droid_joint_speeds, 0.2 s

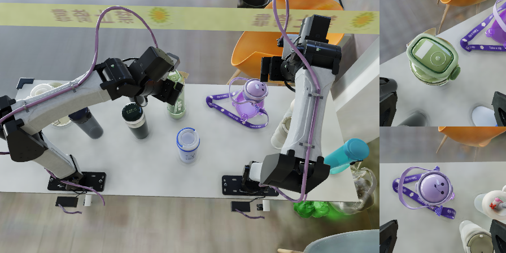R joints -13 75 91 -77 -6 -10, 285 -358 324, 49 0 -87, -2 -100 -1, 90. L joints -57 93 91 -53 -16 -22, 265 -17 279, 54 -32 -78, -50 -86 1, 90. Camera -177 -99 926, 42 1 -91, 3 -100 0

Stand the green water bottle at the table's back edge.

[0.00, 0.00, 0.00, 0.00, 0.00, 0.00, 0.00, -0.19, 0.30, 0.30, -0.26, -0.37, -0.63, 0.00]
